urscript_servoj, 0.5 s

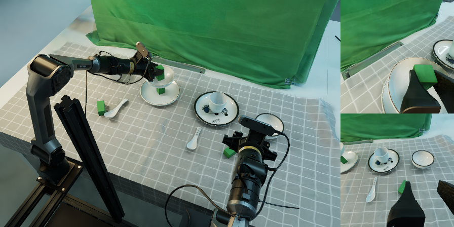R joints 0 38 -28 0 25 0, 232 -284 218, 81 4 -58, 1 -100 -6, 48. L joints -10 107 -64 79 -26 -61, 482 124 140, 69 -54 -49, -63 -78 -2, 28. Camera -255 -230 875, 58 23 -78, 38 -92 0
servoj([-0.0051, 0.6625, -0.4938, 0.0002, 0.4422, 0.0012]) # right
rq_move(131) # right
servoj([-0.1674, 1.8635, -1.1205, 1.3713, -0.4609, -1.0584]) # left
rq_move(182) # left

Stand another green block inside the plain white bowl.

rq_move(130) # right
servoj([-0.1708, 1.8811, -1.1124, 1.3665, -0.4625, -1.0587]) # left
rq_move(255) # left
